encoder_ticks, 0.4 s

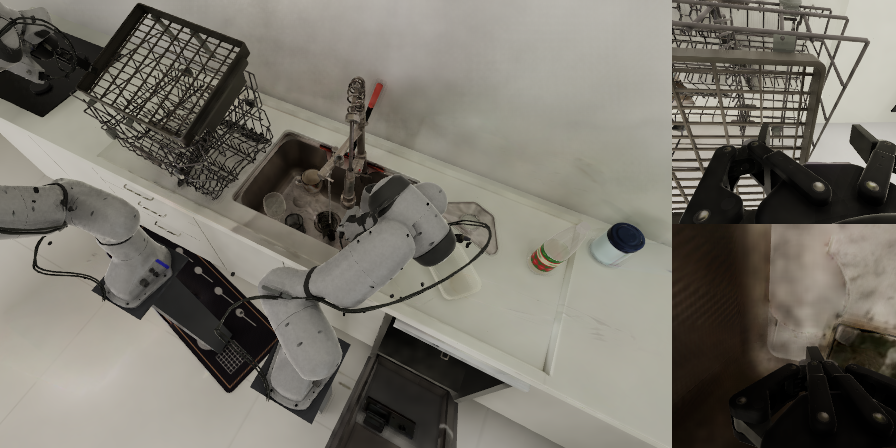R joints -32 59 27 -117 -63 147 130, 463 -286 58, -17 -6 -98, 98 7 -17, 0. L joints 3 -37 42 -136 6 130 41, 352 653 638, 49 2 -87, 0 100 2, 89. Camera -160 -481 1370, 45 24 -86, 47 -88 0
1687,2721,2356,718,1335,3724,3530,0,2086,1622,2531,500,2118,3523,2510,89

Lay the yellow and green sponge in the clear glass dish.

1693,2722,2354,726,1345,3712,3528,0,2086,1622,2531,500,2118,3523,2510,89
